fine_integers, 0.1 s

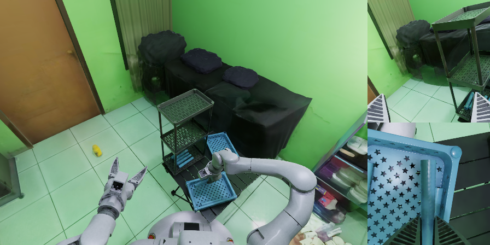R 437 -84 102, 14 9 -99, 87 47 17, 16. L 290 291 486, 94 -1 -34, -11 -96 -27, 119. Camera -125 59 1187, 70 2 -72, 5 -100 2
43709,-8413,10155,15611,26313,2301,1639,29041,29058,48567,-24162,3676,-17010,11891

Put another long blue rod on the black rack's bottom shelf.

44884,-8029,9711,15132,26266,3017,180,29041,29058,48567,-24162,3676,-17010,11891
